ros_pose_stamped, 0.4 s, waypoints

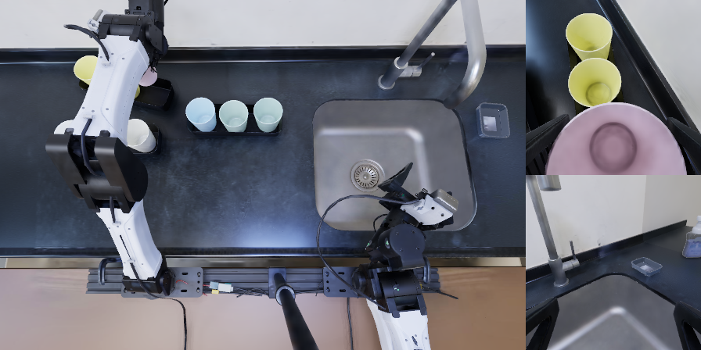R 217 -346 181, 78 -62 -9, -63 -78 -6, 94. L 528 322 167, 35 60 -72, 88 -47 4, 73. Camera 91 -3 763, 24 0 -97, 0 -100 -1
right_pose: {position: {x: 0.2170, y: -0.3456, z: 0.1808}, orientation: {x: 0.688, y: -0.264, z: 0.645, w: 0.204}}
right_gripper: {position: 0.0944}
left_pose: {position: {x: 0.5285, y: 0.3217, z: 0.1675}, orientation: {x: -0.790, y: -0.485, z: -0.332, w: 0.176}}
left_gripper: {position: 0.0731}

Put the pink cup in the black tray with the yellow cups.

left_pose: {position: {x: 0.5281, y: 0.3269, z: 0.1352}, orientation: {x: -0.783, y: -0.490, z: -0.341, w: 0.175}}
left_gripper: {position: 0.0685}
